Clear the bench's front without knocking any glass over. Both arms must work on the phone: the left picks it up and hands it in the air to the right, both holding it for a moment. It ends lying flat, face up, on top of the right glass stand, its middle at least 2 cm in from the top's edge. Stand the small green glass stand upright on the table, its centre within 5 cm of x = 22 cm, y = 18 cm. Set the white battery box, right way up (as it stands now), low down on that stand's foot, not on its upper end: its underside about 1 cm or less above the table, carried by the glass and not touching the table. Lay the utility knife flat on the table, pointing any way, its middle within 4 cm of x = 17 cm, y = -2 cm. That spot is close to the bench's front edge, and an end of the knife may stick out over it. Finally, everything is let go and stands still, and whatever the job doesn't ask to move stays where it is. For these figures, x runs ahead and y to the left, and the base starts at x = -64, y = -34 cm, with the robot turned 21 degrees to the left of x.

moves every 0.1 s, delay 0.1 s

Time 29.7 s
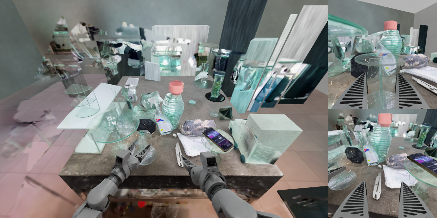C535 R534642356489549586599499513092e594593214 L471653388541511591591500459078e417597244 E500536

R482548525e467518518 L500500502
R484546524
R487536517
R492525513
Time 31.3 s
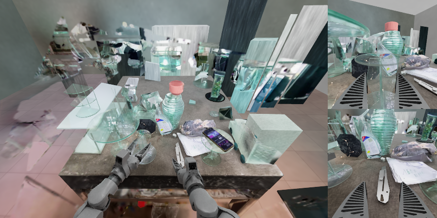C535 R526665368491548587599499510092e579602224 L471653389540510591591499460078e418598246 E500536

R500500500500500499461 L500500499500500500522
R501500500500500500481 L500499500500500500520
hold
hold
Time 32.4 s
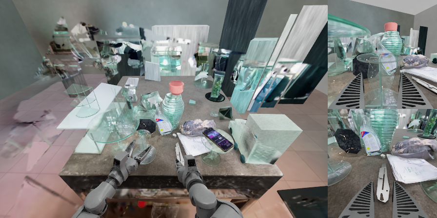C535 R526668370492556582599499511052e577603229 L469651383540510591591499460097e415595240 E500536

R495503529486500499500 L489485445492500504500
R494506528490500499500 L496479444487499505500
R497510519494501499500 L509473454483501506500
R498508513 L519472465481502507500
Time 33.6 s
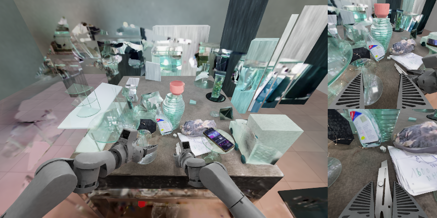C535 R525675382494572569599499510052e567606249 L483629370535560571590498457097e402584244 E500536

R498499501 L534492557494503504500
R498499501 L535502554495503504500e526487580
L531517548495503503500e513476566
L524522549497502503500
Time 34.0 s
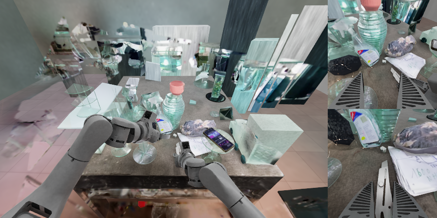C535 R524675382494572569599499510052e567606249 L499632388536571561587498452097e415588278 E500536

L520530544498502503500
L522533539498502502500
L519534536499501501500
L519533533499502501500e522483531
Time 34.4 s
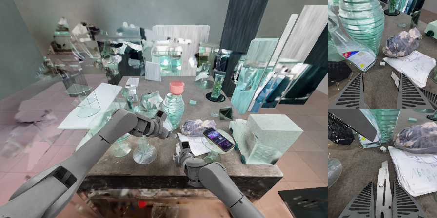C535 R524675382494572569599499510052e567606249 L508648402535576555585499448097e422580295 E500536

L515525526e519485524
L509513523
L505504514
L502499506
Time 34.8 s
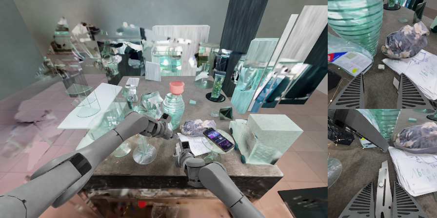C535 R524675382494572569599499510052e567606249 L513659409535577554584499447097e429576303 E500536

L500497504
L500498503
L501498503
L501498503
L500498502
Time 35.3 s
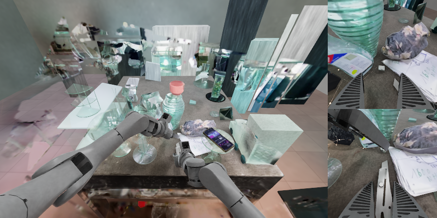C535 R524675382494572569599499510052e567606249 L514659410535576554585499447097e429576304 E500536

L500499502
hold
hold
hold
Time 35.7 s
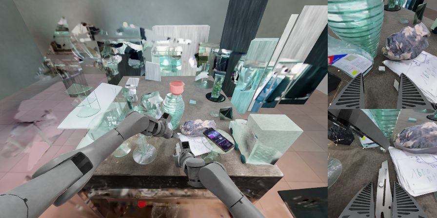C535 R524675382494572569599499510052e567606249 L514659411535576554585499447097e429576304 E500536

hold
R500500500500500500460 L500500500499501500460
R500500500500500500460 L500500500499501500460
R500500499500500500466 L498499500500500501460
R500500499500500500466 L499501499500500501483
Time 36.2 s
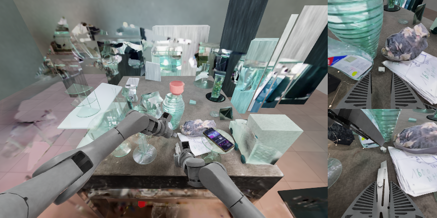C535 R524675382494572570599499510034e567606249 L514658411536576554584499446048e430575304 E500536

R500500500500500500466 L500501498499500500494
L500501498
hold
hold
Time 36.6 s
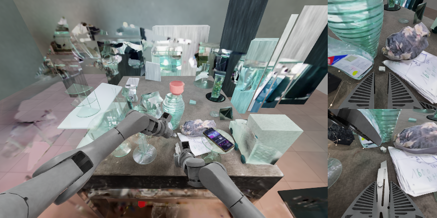C535 R524675382494572570599499510034e567606249 L514659411535576554584499446035e430575304 E500536

R499492498500498500490
R498484496500496500490
R494486487500490501490 L508508505504501498500
R492492479499484500490 L515516510507501496500
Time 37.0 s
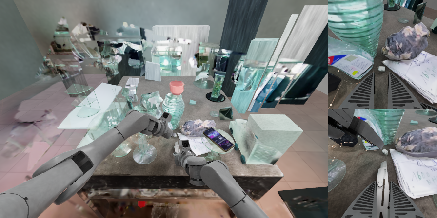C535 R522671381490571570599499516034e570606249 L515659411536576554584499446035e431575305 E500536

R492499473499481499490 L514524519502502499500
R490501471500479499490 L513527528496503502500
R490503470499479499490 L509515529498502502500
R492502473500479499490 L507508521500501501500
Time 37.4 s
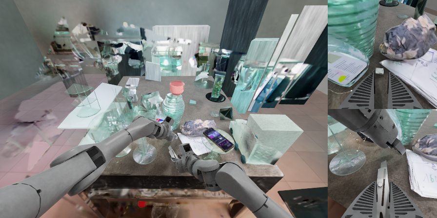C535 R517670370471572563591500542034e586603247 L519671417538576552582498443035e440572310 E500536

R493502479501481500490 L504508510
R497503485501485499490 L503504507
R500506491501490499490 L501501504
R501509497501495499490 L500498503
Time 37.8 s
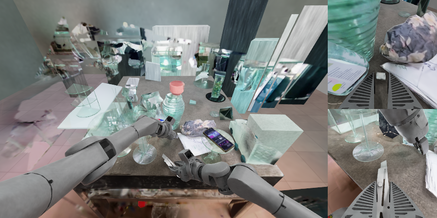C535 R512671360456572554577500564034e599598249 L521674421538577551582497443035e447568314 E500536

R502509500 L500498503
R501506501 L500498503
R501503502 L500498503
R501500502 L500498503
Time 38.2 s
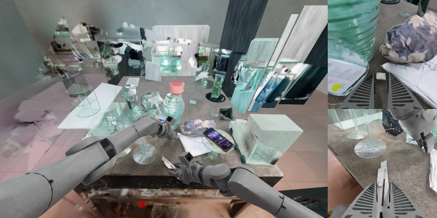C535 R512675360455572553575499566034e600597249 L521674421538577552582498443035e447568314 E500536

L500498502
hold
hold
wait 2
R501500501500500500521 L500500500500500500465
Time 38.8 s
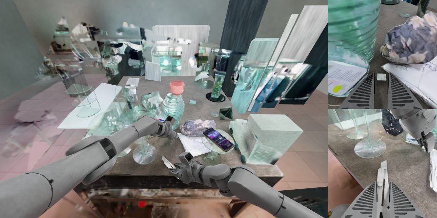C535 R512675360454572553575499566034e600597249 L521674422538577552582498443035e447568314 E500536

R501500501500500500521 L500500500500500500465
R501500501500500500519 L500500500500500500479
L500500500500499500479
L500500500500499500479
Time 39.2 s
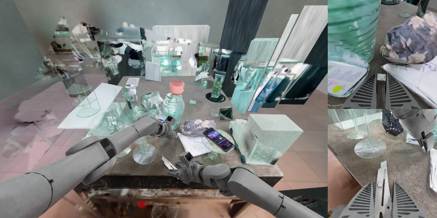C535 R512675360454572553575499566053e600597249 L521674422538577552582499443023e447568314 E500536

hold
hold
R504492496 L496493493
R507484492 L492485487
R512475480500500501500 L485485470500497501490
